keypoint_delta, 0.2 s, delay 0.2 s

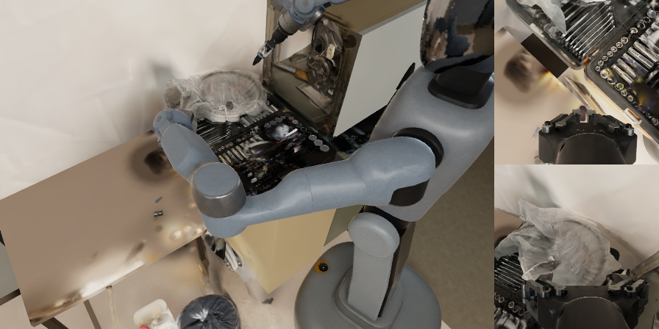R 43 717 1174, -48 84 26, 50 1 87, 103. L -194 905 790, 2 95 33, 98 4 -19, 12. Camera 941, 0 75 66, 100 1 0

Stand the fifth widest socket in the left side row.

L549500467476475555498477543
